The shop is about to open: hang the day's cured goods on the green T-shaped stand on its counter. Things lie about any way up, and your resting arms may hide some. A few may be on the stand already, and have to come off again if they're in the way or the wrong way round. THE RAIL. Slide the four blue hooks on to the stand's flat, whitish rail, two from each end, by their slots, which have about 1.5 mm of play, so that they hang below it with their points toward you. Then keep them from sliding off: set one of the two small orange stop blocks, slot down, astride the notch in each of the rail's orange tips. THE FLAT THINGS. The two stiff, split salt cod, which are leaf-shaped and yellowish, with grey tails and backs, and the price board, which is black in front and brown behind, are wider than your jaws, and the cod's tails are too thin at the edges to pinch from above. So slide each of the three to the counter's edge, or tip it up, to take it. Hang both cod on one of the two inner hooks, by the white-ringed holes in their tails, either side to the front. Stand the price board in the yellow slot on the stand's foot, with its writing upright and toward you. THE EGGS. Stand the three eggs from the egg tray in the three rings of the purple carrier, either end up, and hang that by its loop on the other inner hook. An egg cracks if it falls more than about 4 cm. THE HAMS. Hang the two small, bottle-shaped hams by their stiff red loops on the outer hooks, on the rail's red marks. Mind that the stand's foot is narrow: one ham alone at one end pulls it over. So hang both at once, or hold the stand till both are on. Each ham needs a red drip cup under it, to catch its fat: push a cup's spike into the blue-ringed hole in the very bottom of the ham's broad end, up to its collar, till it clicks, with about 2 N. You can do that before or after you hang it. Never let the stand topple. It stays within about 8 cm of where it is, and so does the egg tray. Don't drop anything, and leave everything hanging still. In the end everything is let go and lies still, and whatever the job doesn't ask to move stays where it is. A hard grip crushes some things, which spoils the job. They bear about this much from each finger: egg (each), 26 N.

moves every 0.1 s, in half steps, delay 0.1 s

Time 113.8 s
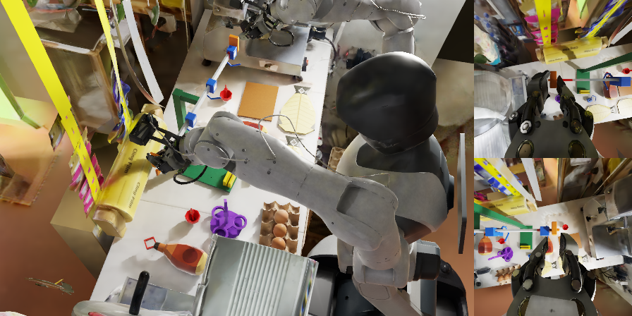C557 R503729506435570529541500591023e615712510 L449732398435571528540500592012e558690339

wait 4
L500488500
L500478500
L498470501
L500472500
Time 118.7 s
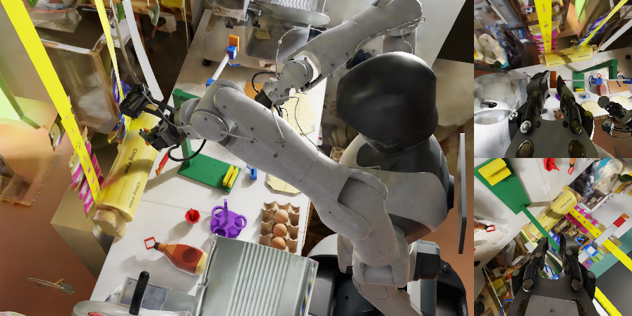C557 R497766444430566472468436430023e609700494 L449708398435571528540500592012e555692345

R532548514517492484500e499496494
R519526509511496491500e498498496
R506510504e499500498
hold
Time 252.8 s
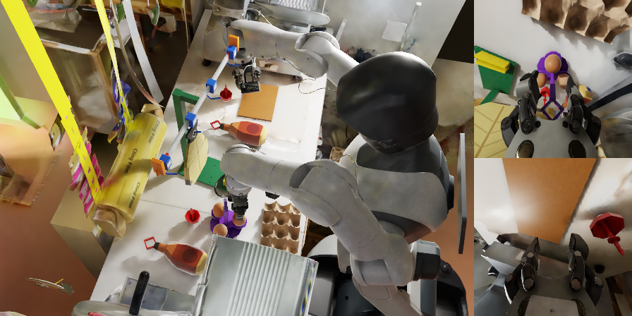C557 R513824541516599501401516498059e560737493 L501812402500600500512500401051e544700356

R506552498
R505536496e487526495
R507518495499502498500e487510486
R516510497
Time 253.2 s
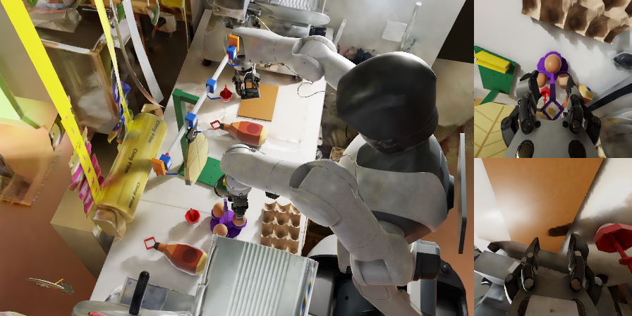C557 R514832540516599500401516498059e559740493 L501812402500600500512500401051e544700356

R524504490
R530500483500504500500
R539502474497506499500
R546504469497506499500e502458471
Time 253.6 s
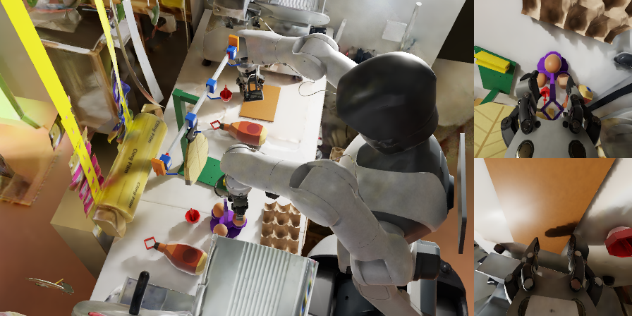C557 R518832539516599502401516500059e559736490 L501812402500600500512500401051e544700356

R551504467497506499500e502460464
R558502473498506496500
R556502473498506496500
R500500500500500500500
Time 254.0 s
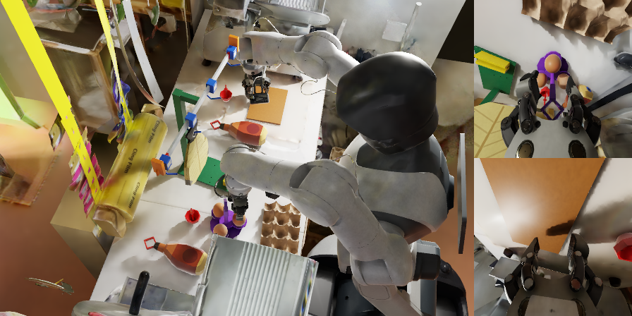C557 R523832535515599501401515503060e560730486 L501812402500600500512500401051e544700356

R500500500
R517504493
R507500495
hold
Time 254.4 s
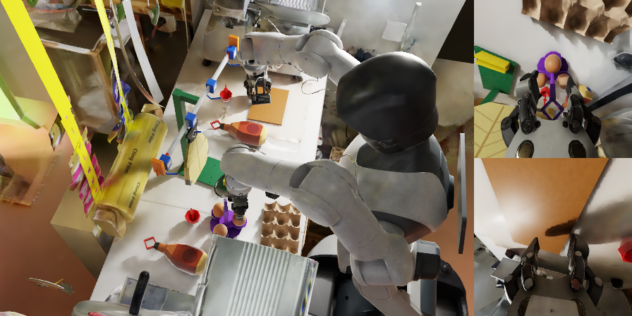C557 R524832535516599501401516502060e561729486 L501812402500600500512500401051e544700356

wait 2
R500454500
R500410500
R495430504
R496476502
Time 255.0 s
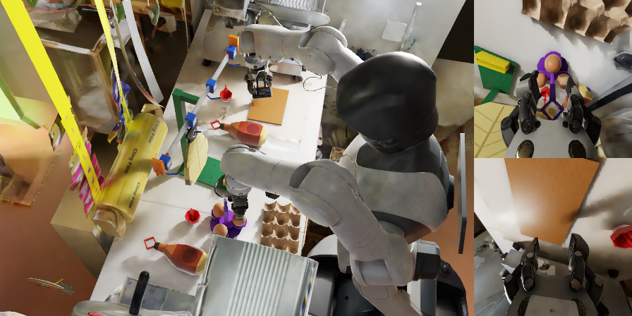C557 R524821535515599501401515502060e562724484 L501812402500600500512500401051e544700356

hold
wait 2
R498506494499498498500
R493508490499496498500
R491510489499494498500
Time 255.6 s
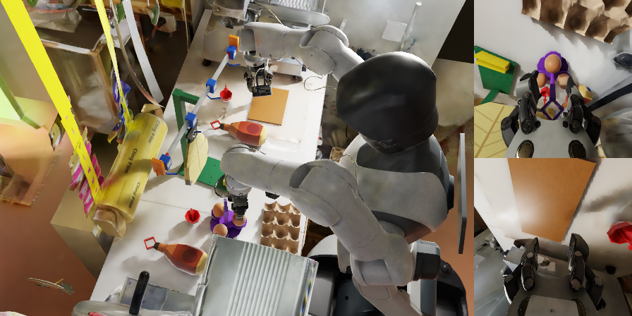C557 R524821534516599501401516501060e563724484 L501812402500600500512500401051e544700356

R491508489498494501500
R493510488498494501500e485510480
R495510489500494500500e483512477
R499508494501494497500
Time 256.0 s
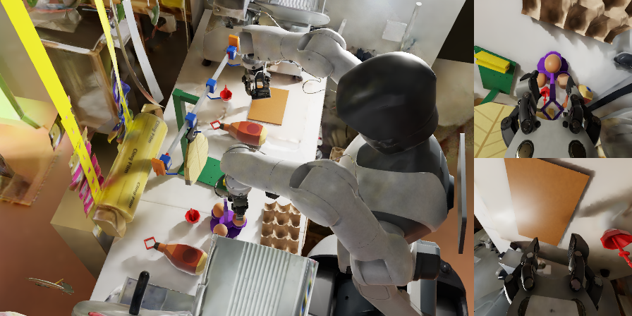C557 R522823532515599500401515497060e561725482 L501812402500600500512500401051e544700356

R498506494
R497504499
hold
hold
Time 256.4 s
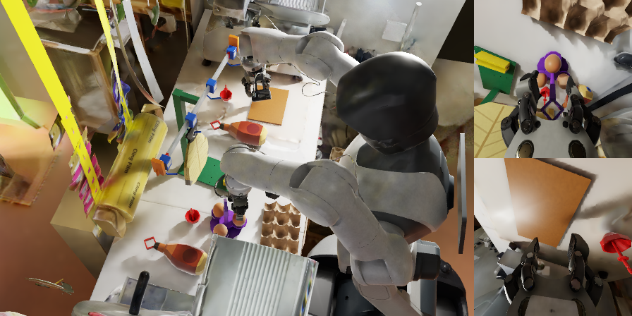C557 R522824532516599501401516496060e560726480 L501812402500600500512500401051e544700356

hold
R499528498
R499554498500496500500
R502552495
R503534497
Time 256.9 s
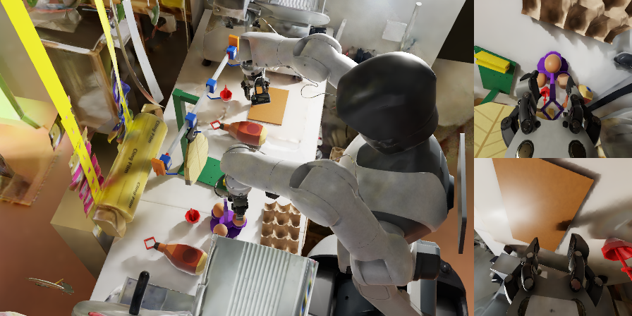C557 R522830532516599501401516494060e559728481 L501812402500600500512500401051e544700356

R507518497499504498500
R513510494
R524506490500508500500
R531502486500512500500
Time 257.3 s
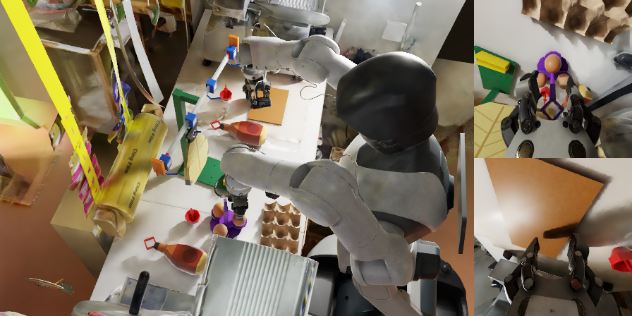C557 R524833531516599501401516496060e558729481 L501812402500600500512500401051e544700356

R544502481497516499500e504478479
R554502479499518498500e504476474
R557500482501516497500
R551498478500516500500
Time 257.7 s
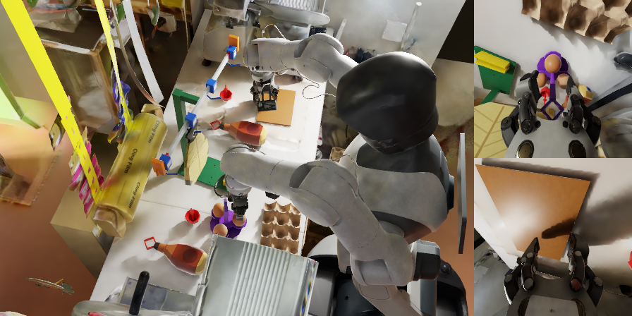C557 R532834527516599499402516507060e559725478 L501812402500600500512500401051e544700356

R550498478500512500500
R551498478499508498500
R551498478
R551498478
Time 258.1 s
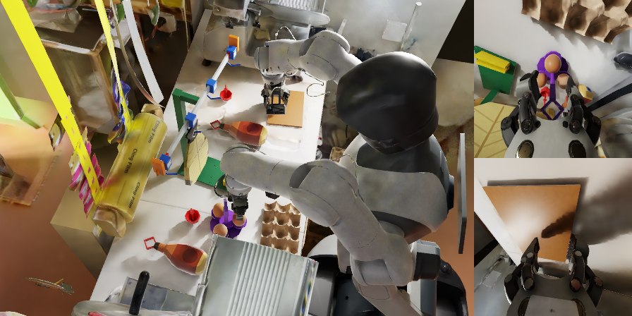C557 R541834523516599497402516514060e562719474 L501812402500600500512500401051e544700356

R552498479500494500500
R553498481500490500500
R554498483502488499500
R553498486502486499500
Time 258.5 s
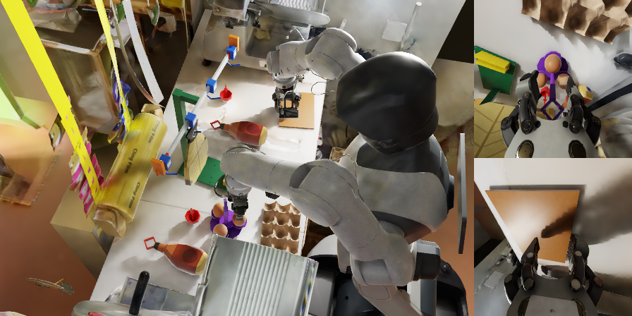C557 R552834519516599498402516509060e565715471 L501812402500600500512500401051e544700356

R551498487499486498500
R550498489499486498500
R544498492500488500500e522480501
R542498491500490500500e520480502
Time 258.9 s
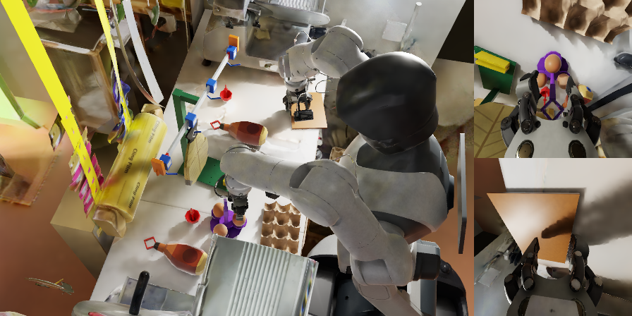C557 R561834517517599500401517498060e568710468 L501812402500600500512500401051e544700356

R523454492
R509410496
R494432507
R495478504
